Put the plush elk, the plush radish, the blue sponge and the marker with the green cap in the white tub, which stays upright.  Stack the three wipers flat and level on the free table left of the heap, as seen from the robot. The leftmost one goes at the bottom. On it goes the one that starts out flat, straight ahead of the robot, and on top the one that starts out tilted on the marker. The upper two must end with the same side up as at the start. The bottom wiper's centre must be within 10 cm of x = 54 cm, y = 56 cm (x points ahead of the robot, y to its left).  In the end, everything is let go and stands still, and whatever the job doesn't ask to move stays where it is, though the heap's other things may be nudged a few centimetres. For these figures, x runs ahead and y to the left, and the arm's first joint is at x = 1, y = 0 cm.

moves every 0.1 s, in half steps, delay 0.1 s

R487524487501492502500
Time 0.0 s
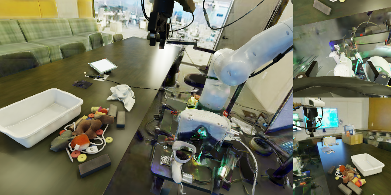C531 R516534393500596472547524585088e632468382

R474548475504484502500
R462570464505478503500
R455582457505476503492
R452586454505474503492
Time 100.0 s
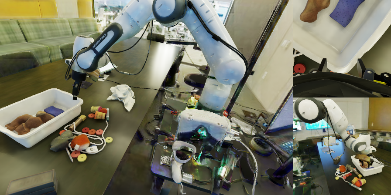C531 R413625430479598492475503597057e524499419

R536492525502434512500
R534492526502436509500
R536492525502436509500
R537490526501436507500
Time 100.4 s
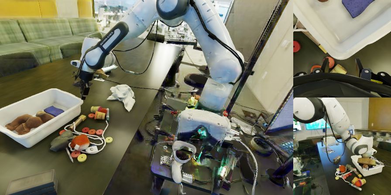C531 R421627434481597485448503585052e529498428

R537490526501434507500
R535490531501434507494
R534490532501436507494
R532492533501436507493
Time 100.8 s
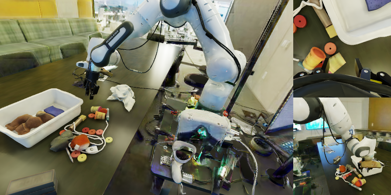C531 R430628437487597480425503566049e533497434

R531492531502436509500
R529494533500436510488
R528496531500436510490
R528498534499438508493
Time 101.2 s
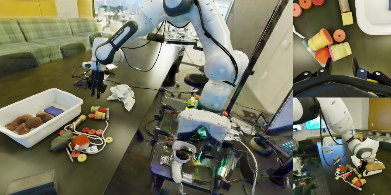C531 R438629441493597476409504541037e537497439

R526498535499438508500
R524502535499438508500
R522506536498438510500
R522514533498436510500
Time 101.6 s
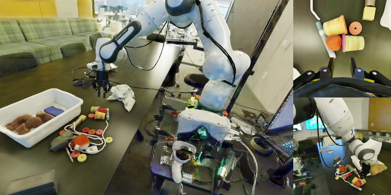C531 R447630445501597475401505513034e541497443

R520520530499440511500
R505516525499454511500
R496520517499466511500
R487520513498474510500
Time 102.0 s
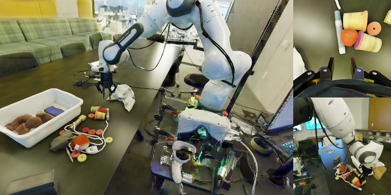C531 R454634448507597475401504488034e543498446

R483522511498478510500
R480520511498482510500
R479518512500484510500
R477516516500486510500
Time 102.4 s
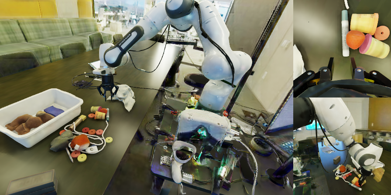C531 R457637447510596475402504479034e542500447

R476514517500486510500
R473512517500490510500
R470514517500492510500
R468510518502494512500
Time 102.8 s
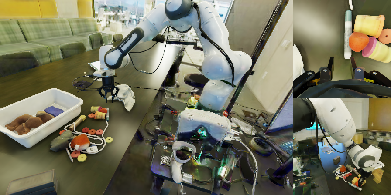C531 R458640446511596474403505476034e542501447

R468506521502494512500
R465502524502494512500
R465500524502494512500
R465500524502494512500
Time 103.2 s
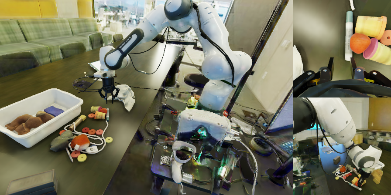C531 R459641446511596474403505475034e542502448

R464500522502496512500
R464500519502496512500
R470502511500498510500
R480502504499500506500
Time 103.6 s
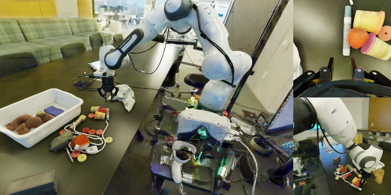C531 R456640449509597476404502473034e542503448

R490502498
R496500495
hold
hold
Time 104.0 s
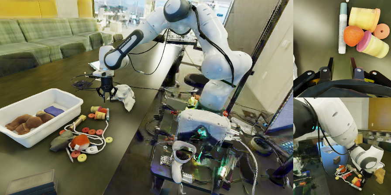C531 R454641449507597475404500473034e542504449

hold
hold
R503498500
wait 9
R500524497
R496548493500504500500
R495550494
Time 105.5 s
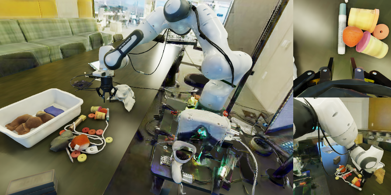C531 R454641448507597475404500474034e542505449

R495562491
R495564491
R494562492
R491556495
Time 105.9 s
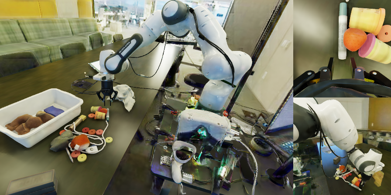C531 R455647447507596474403500475034e540508450

R489550496
R487544500
R488540502
R488538502
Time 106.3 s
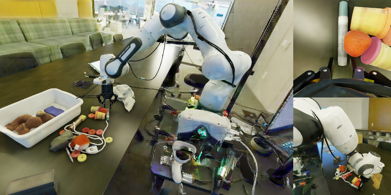C531 R455653445507596474403500475034e539511450

R488532505
R493524504
R497516503
R497512503
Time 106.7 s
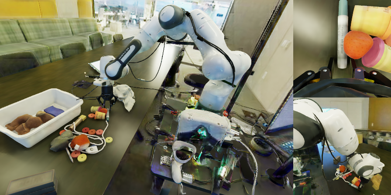C531 R455655445507596474403500475034e538512450

R497512503
R497512503
R498512501
R498512501503500500466
R498512501503500500466
R498510501502498499469
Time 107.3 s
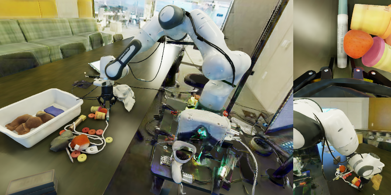C531 R455655445506597475403500475026e538512450

R499508498500498500479
R500506500500500500482
R500506500500500500482
R500506500500500500482
R500506500
R500506500
R500506500
R500506500
R500506500
R500506500
R500506500
R500506500
R500506500
R500506500
R500506500
R500506500
R517478504
R533448509
R537400511
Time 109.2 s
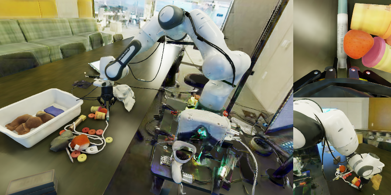C531 R455655445506597475403500475018e538511450

R539354510
R524326498500510500490
R525356490497510497490
R522362479498518494490
